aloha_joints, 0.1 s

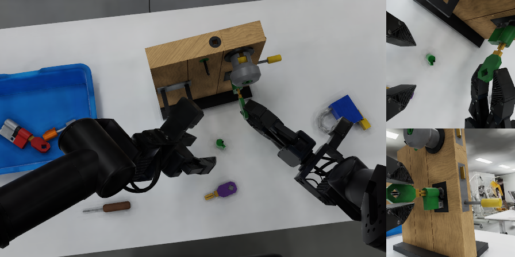R joints -53 -15 153 -37 160 12 80, 490 -116 149, 73 68 4, -3 9 -100, 30. L joints -63 31 -99 -83 76 32 0, 414 -2 111, 13 -51 -85, -80 -56 22, 61. Camera 233 38 1178, 22 -2 -98, -11 -99 0
[-1.093, 0.541, -1.726, -1.445, 1.333, 0.563, 0.000, 0.59, -0.923, -0.264, 2.675, -0.639, 2.791, 0.217, 1.393, 0.29]

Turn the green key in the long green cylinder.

[-1.093, 0.541, -1.726, -1.445, 1.333, 0.563, 0.000, 0.60, -0.895, -0.246, 2.663, -0.555, 2.786, 0.263, 1.372, 0.00]
